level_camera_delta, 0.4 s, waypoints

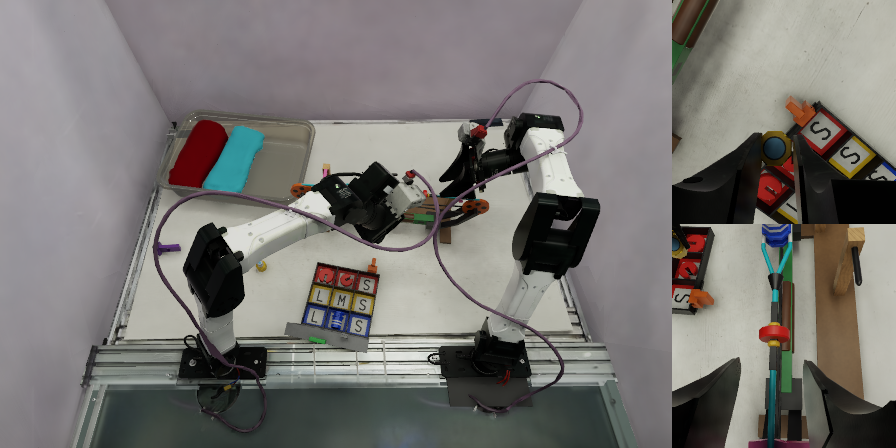R 243 733 535, -92 39 8, 13 9 99, 43. L 84 786 434, 49 83 27, 47 1 -88, 21. Camera 944, -2 86 51, 100 2 0

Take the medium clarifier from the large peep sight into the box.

R500500500500500500501 L436577404483518538490
